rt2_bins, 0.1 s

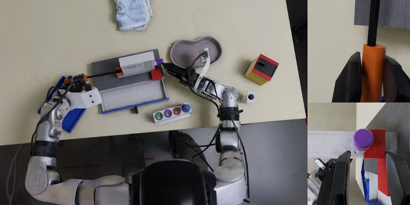R 352 -24 80, 53 84 -11, 1 -13 -99, 28. L 334 244 74, 69 -29 -66, -70 -9 -70, 18. Camera 114 31 921, 15 -1 -99, -7 -100 0

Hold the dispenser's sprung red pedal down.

0 129 129 128 128 128 128 165 127 131 128 128 128 128 255
